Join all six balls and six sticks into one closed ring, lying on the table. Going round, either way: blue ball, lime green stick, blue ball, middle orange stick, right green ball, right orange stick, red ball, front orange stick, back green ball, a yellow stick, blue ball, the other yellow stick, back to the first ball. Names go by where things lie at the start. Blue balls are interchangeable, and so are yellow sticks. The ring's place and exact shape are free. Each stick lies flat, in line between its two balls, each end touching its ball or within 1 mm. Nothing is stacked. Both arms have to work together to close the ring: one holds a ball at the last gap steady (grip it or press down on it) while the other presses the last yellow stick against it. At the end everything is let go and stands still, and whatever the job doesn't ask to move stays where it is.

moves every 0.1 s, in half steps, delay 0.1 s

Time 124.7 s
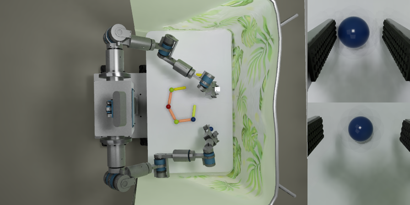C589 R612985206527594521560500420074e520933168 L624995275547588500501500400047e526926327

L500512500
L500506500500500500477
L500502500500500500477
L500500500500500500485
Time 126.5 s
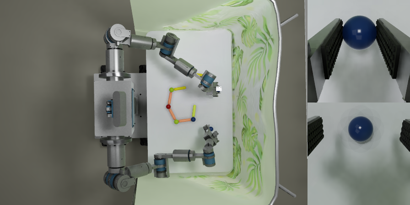C589 R612985206527594521560500420074e520933168 L621985274547588500501500400033e526925328

L418516492e462546495
L404514494502498504490e449556496
L392510501501494503490e442558496
L388502510499490502490e436558497
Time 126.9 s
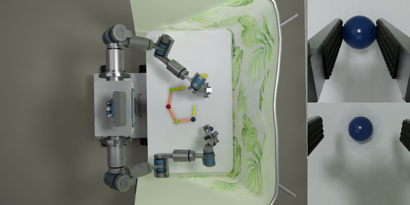C589 R612985206527594521560500420074e520933168 L602987274545589503503502400033e517935328

L391498520499488502490e435554496
L401496526499486502490e437546495
L413494527497486501490e443538497
L434494522497488501490e455528498
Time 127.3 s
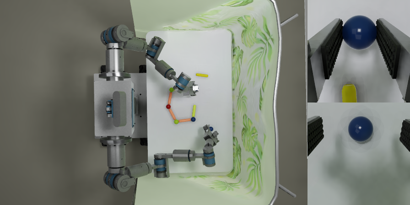C589 R612985206527594521560500420074e520933168 L581986278545589506513500401033e506944327

L460498516499492502490e472516498
L485498507e488506499
hold
hold
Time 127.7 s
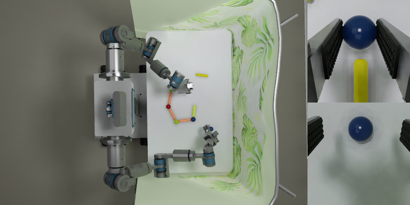C589 R612985206527594521560500420074e520933168 L577985281544590507517500401033e501947327

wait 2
L500510500
L500520500
L502522501
L502522501
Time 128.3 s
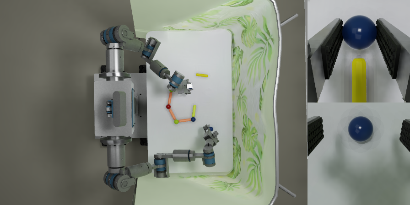C589 R612985206527594521560500420074e520933168 L577988281544590507516500401033e500948327

L502520501
L500516500
L500514500
L502514501
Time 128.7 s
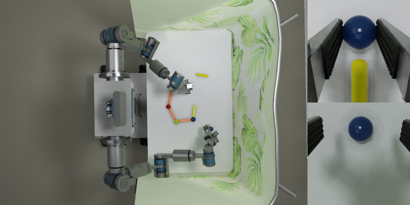C589 R612985206527594521560500420074e520933168 L577991281544590507516500401033e498949328

L502512501
L500508500
L500508500
L500508500
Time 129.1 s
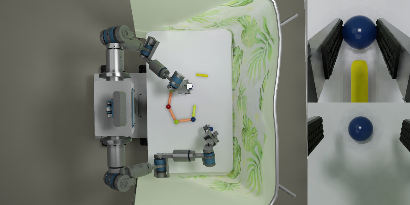C589 R612985206527594521560500420074e520933168 L577993281544590507516500401033e498949329

L500508500
L500508500
L500508500
L500506500
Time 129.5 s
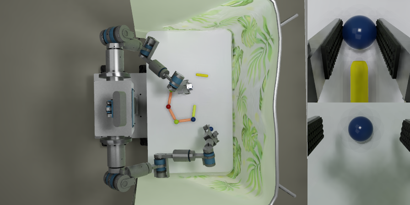C589 R612985206527594521560500420074e520933168 L577995281544590507516500401033e497950329

L500506500
L500506500
L498502499
L496500499
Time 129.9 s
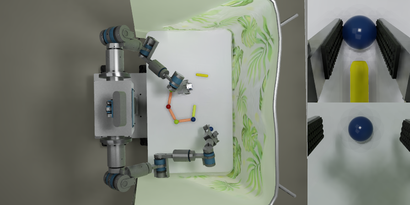C589 R612985206527594521560500420074e520933168 L577996281544590507516500401033e496950329

L496500499
L496502499
L496502499
L496500499
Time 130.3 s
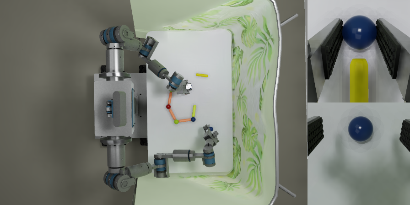C589 R612985206527594521560500420074e520933168 L576996280544590507516500401033e496950329

L496500499
L496500499
L497500501
hold
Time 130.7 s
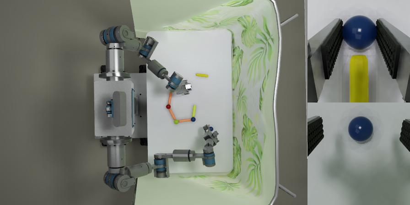C589 R612985206527594521560500420074e520933168 L575996280544590507516500401033e495951329

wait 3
L497500501
L494502501
L494500501
L496500502
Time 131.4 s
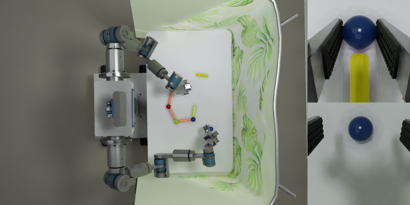C589 R612985206527594521560500420074e520933168 L575996280544590507517500401033e495951329

hold
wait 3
L498500499
L496500499
hold
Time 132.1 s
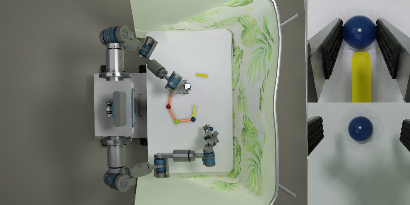C589 R612985206527594521560500420074e520933168 L574996281544590507517500401033e495951330

hold
hold
hold
L500500500500500500520
L500500500500500500520
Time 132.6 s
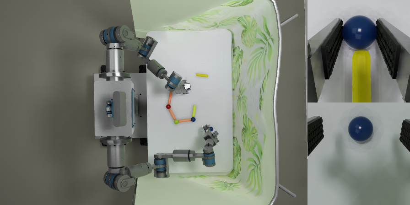C589 R612985206527594521560500420074e520933168 L574996281544590507517500401036e495951330

L500500500500500500516
hold
hold
hold
